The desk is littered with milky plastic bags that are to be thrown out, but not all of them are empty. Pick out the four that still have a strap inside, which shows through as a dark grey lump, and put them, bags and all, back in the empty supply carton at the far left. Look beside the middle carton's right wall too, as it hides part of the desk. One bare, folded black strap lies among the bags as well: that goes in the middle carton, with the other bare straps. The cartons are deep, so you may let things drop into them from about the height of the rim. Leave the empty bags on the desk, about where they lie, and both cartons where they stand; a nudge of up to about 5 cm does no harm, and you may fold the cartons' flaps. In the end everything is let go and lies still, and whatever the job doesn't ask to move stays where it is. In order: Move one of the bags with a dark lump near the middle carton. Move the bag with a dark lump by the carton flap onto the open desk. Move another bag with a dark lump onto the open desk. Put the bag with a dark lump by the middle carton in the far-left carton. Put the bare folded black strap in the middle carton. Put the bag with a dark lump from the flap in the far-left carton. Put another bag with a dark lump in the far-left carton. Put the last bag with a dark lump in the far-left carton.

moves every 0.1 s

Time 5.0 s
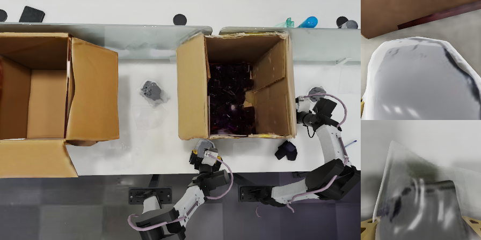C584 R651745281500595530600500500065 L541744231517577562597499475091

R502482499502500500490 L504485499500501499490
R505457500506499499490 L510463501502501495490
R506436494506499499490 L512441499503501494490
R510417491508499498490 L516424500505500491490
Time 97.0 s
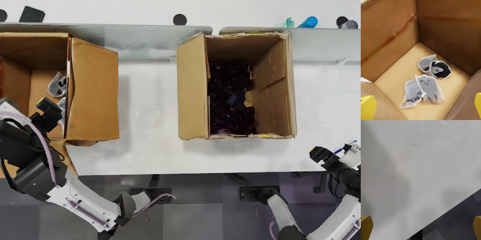C584 R653693230523591533582500443093 L393650271446560559574500567093

L501497500
L501496499
L501496499
L501496499
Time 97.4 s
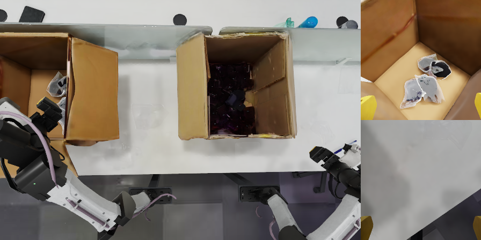C584 R653693230523591533582500443093 L393650271446560559574500567093

L501496499
L501496499
L501496499
L501496499
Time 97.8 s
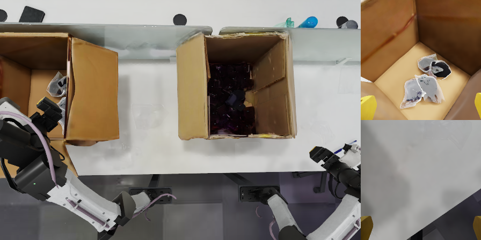C584 R653693230523591533582500443093 L393650271446560559574500567093

L501496499
L501496499
L501496499
L501496499
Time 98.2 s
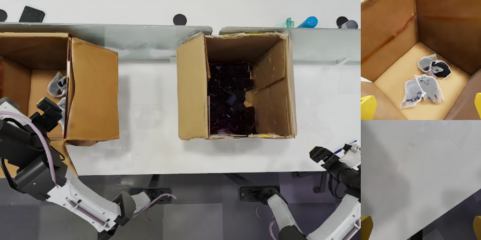C584 R653693230523591533582500443093 L393650271446560559574500567093

L501496499
done
